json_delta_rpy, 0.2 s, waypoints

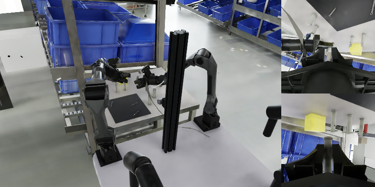R 370 -12 103, 81 44 -39, -50 86 -7, 13. L 272 111 186, 32 -63 -71, 66 68 -31, 15. Camera -811 448 870, 77 -31 -56, -38 -93 0

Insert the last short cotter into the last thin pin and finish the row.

{"right": {"position": {"x": 46.1, "y": -9.8, "z": -28.7}, "rotation": {"roll": -8.4, "pitch": 12.1, "yaw": 3.3}, "grip": 0.00}, "left": {"position": {"x": -20.7, "y": 62.0, "z": -14.2}, "rotation": {"roll": 10.9, "pitch": -8.2, "yaw": -0.4}, "grip": 0.20}}
